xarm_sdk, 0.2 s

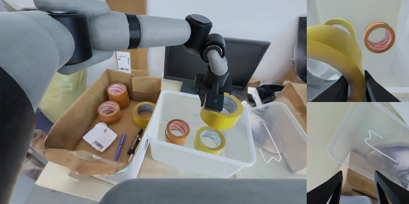R 266 -392 287, 0 0 -100, 89 46 0, 44. L 412 -116 257, -2 0 -100, 26 97 -1, 21. Base. Camera 64 58 620, 70 0 -72, 0 -100 0
right.set_servo_cartesian([266.2, -392.3, 287.0, 179.9, 0.2, 117.6])
right.set_gripper_position(417)
left.set_servo_cartesian([411.8, -115.5, 257.4, -179.7, -0.9, 164.9])
left.set_gripper_position(195)
base.move(0.0, 0.0, 0.0)

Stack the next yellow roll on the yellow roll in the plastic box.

right.set_servo_cartesian([266.2, -392.3, 286.9, 180.0, 0.1, 117.6])
right.set_gripper_position(429)
left.set_servo_cartesian([406.2, -131.5, 250.0, -179.7, 0.1, 163.7])
left.set_gripper_position(0)
